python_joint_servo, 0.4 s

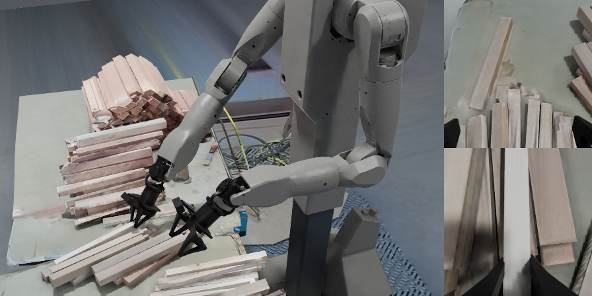R joints -32 -15 62 43 -51 -18 -8, 675 -68 51, 58 21 -79, 35 -94 1, 18. L joints -5 8 0 -97 1 40 1, 605 285 261, 79 6 -61, -2 -99 -12, 90. Torso joints -30. Base. Camera 837 1333 1315, -27 -78 -56, -94 33 0
right.servo_j([-0.567, -0.257, 1.089, 0.757, -0.881, -0.314, -0.137])
right.gripper.move(0.018)
left.servo_j([-0.082, 0.141, 0.006, -1.685, 0.011, 0.697, 0.015])
left.gripper.move(0.090)
torso.move(-0.030)
base.move(0.000, 0.000, 0.000)

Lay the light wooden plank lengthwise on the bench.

right.servo_j([-0.548, -0.277, 1.069, 0.842, -0.889, -0.354, -0.187])
right.gripper.move(0.003)
left.gripper.move(0.089)
